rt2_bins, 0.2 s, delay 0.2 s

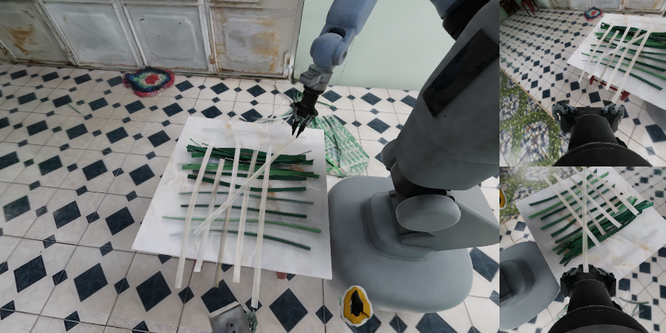R 359 -182 82, 18 24 -95, 82 -57 1, 16. L 532 434 152, 39 -28 -87, -82 -53 -20, 103. Camera 448 457 722, 7 -59 -80, -99 -13 0

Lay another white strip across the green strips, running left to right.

0 135 139 128 127 129 162 255 128 128 128 128 128 128 0
